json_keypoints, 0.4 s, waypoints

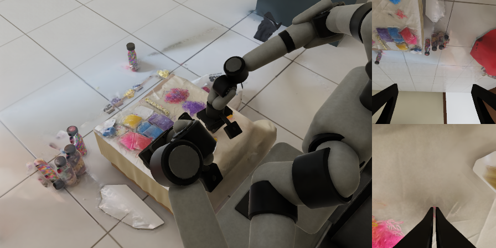R 366 -70 12, 0 1 -100, 24 97 1, 3. L 280 251 330, 56 -2 -83, 0 100 -2, 89. Camera -17 535 921, 40 -48 -78, -77 -64 0
{"right": {"points": [365.5, -70.8, 132.0, 363.3, -80.9, 11.9, 368.8, -58.8, 12.1]}, "left": {"points": [213.0, 253.4, 428.9, 280.6, 306.1, 328.6, 280.2, 196.6, 330.6]}}

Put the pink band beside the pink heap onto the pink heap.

{"right": {"points": [365.7, -73.6, 144.5, 363.1, -83.1, 24.5, 368.0, -63.7, 24.6]}}
